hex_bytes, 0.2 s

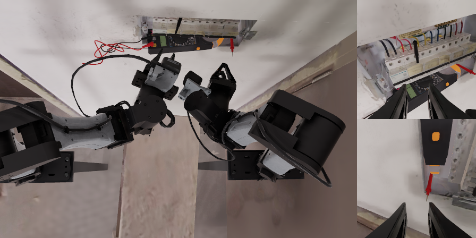R 193 896 260, 20 39 90, 10 -92 38, 30. L 32 780 260, 32 17 93, 93 15 -34, 27. Camera 918, 8 99 14, 100 -8 0

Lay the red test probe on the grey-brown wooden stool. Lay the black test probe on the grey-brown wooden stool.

7FE8058727BB7CF84CB267ED829876829815809BB1
